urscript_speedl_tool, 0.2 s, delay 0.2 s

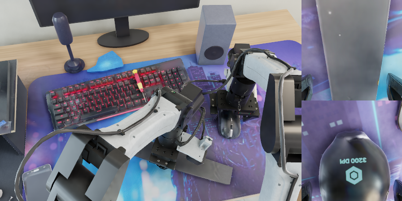R 238 730 445, 0 100 -1, 100 0 -8, 88. L 48 730 328, 1 100 1, -33 2 -94, 84. Camera 751, 0 82 57, 100 0 0

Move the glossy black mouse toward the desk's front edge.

speedl(in_tool([-0.005, -0.001, 0.000, -0.01, -0.02, 0.00]), a=5) # right
rq_move(73) # right
speedl(in_tool([0.000, -0.002, -0.002, 0.00, 0.00, 0.00]), a=5) # left
rq_move(40) # left
